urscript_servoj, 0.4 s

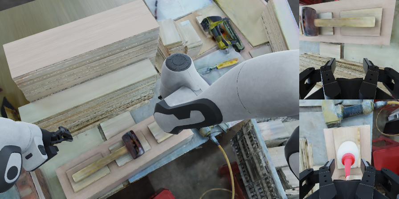R joints 22 26 0 -126 0 152 55, 518 -131 237, 0 0 -100, -98 -20 0, 51. L joints 67 33 -61 -143 33 163 100, 493 269 269, 14 -31 -94, -24 91 -34, 55. Camera 156 48 1097, 45 -13 -88, -27 -96 0
servoj([0.3775, 0.4517, -0.0042, -2.1904, 0.0047, 2.6447, 0.9609]) # right
rq_move(102) # right
servoj([1.1670, 0.5797, -1.0668, -2.5000, 0.5700, 2.8452, 1.7500]) # left
rq_move(90) # left

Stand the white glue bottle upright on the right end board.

servoj([0.3759, 0.3417, -0.0029, -2.1945, 0.0042, 2.5301, 0.9610]) # right
rq_move(74) # right
rq_move(89) # left
